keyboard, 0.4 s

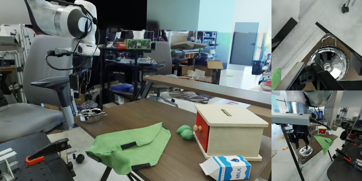R -230 203 706, -15 99 2, 14 0 99, 58. Camera 309, 0 26 97, 100 0 0

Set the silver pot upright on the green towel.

> a11 f36 w1 x4
